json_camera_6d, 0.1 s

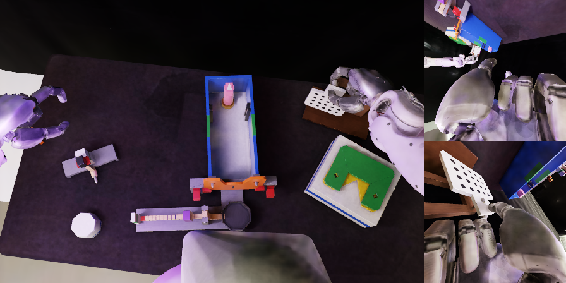R 297 -133 952, -44 3 90, -40 89 -23, 6, tips -50 -88 191, -45 -98 190, -28 -77 100, -9 -79 93, 10 -87 83. L -323 -62 812, 54 -5 84, -14 -99 3, 42, tips -53 71 198, -51 121 198, -23 75 103, -3 77 97, 16 85 87. Camera 1045, 0 -29 -96
{"right": {"position": [0.297, -0.133, 0.952], "rotation": [0.802, 0.461, 0.380, -0.400, 0.887, -0.232], "gripper": 0.006, "thumb": [-0.050, -0.088, 0.191], "index": [-0.045, -0.098, 0.190], "middle": [-0.028, -0.077, 0.100], "ring": [-0.009, -0.079, 0.093], "little": [0.010, -0.087, 0.083]}, "left": {"position": [-0.323, -0.062, 0.812], "rotation": [-0.830, 0.130, 0.542, -0.137, -0.990, 0.028], "gripper": 0.042, "thumb": [-0.053, 0.071, 0.198], "index": [-0.051, 0.121, 0.198], "middle": [-0.023, 0.075, 0.103], "ring": [-0.003, 0.077, 0.097], "little": [0.016, 0.085, 0.087]}}

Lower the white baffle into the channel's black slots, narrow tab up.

{"right": {"position": [0.293, -0.119, 0.945], "rotation": [0.801, 0.461, 0.381, -0.401, 0.887, -0.231], "gripper": 0.000, "thumb": [-0.050, -0.088, 0.191], "index": [-0.045, -0.098, 0.190], "middle": [-0.028, -0.077, 0.100], "ring": [-0.009, -0.079, 0.093], "little": [0.009, -0.087, 0.083]}, "left": {"position": [-0.323, -0.062, 0.812], "rotation": [-0.830, 0.131, 0.542, -0.137, -0.990, 0.028], "gripper": 0.044, "thumb": [-0.052, 0.072, 0.198], "index": [-0.051, 0.120, 0.198], "middle": [-0.023, 0.075, 0.103], "ring": [-0.003, 0.077, 0.097], "little": [0.016, 0.085, 0.087]}}
